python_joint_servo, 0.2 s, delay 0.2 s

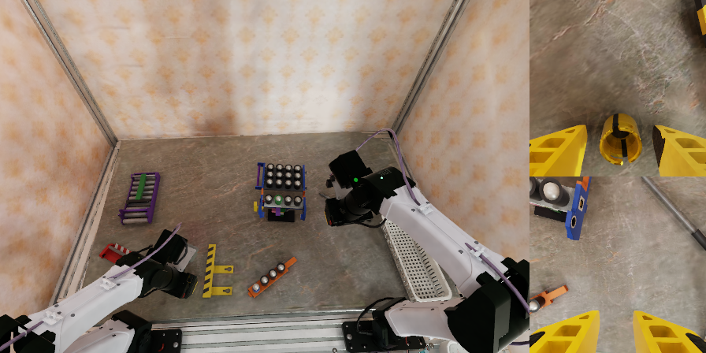R joints 23 75 67 -64 5 14, 257 -209 181, 30 4 -95, 15 -99 1, 24. L joints -23 60 21 -37 -1 -3, 158 229 19, 23 -10 -97, -40 -92 0, 51. Camera -119 16 833, 62 -4 -78, -5 -100 2
right.servo_j([0.399, 1.314, 1.166, -1.123, 0.083, 0.246])
right.gripper.move(0.024)
left.servo_j([-0.400, 1.052, 0.374, -0.649, -0.010, -0.046])
left.gripper.move(0.051)

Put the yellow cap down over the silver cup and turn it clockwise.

left.gripper.move(0.000)
